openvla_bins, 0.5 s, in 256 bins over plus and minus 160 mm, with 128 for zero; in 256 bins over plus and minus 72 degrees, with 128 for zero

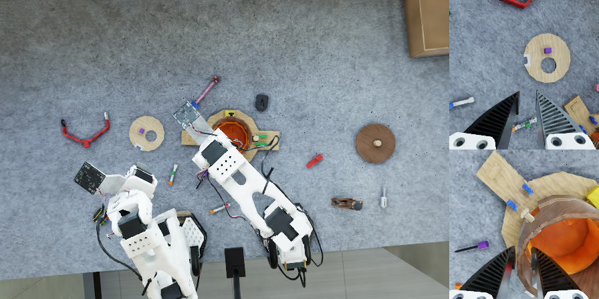R -8 -5 636, 2 -1 100, 72 -70 -2, 11. L -157 28 596, -18 -46 87, 60 -75 -27, 11. Camera 696, -1 -1 -100

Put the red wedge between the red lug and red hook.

126 119 105 131 125 129 23 128 128 128 128 128 128 24
